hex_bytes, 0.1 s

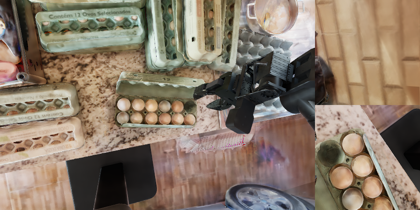R 285 578 -15, -17 95 -25, -88 -3 47, 48. L -433 407 118, 16 25 95, 99 1 -17, 95. Camera 694, 23 97 -4, 97 -23 0

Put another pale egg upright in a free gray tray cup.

84696288B84D7D465E80A800800800800800800000
